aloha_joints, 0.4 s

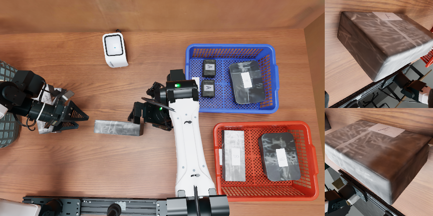R joints 3 118 95 -85 -45 1, 332 -106 139, -23 69 -68, -17 -72 -67, 97. L joints -1 120 95 -84 45 -8, 330 118 139, -26 -69 -67, 29 -72 63, 86. Camera 305 -196 699, 13 4 -99, 1 -100 -4
[-0.022, 2.091, 1.658, -1.464, 0.777, -0.139, 0.89, 0.055, 2.067, 1.664, -1.478, -0.789, 0.014, 0.99]

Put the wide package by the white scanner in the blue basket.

[0.079, 1.808, 1.498, -1.230, 0.443, -0.196, 0.89, 0.207, 1.907, 1.609, -1.517, -0.497, -0.369, 1.00]
